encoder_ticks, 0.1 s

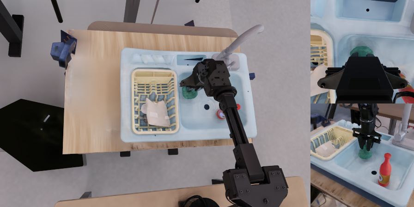R joints -1 15 3 0 69 -3, 358 -3 55, 2 -1 -100, 4 -100 1, 14. Camera 157 245 725, 22 -19 -96, -8 -98 18
2041,2219,2087,2043,2829,2012,14

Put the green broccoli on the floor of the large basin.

2034,2225,2094,2045,2823,2010,30
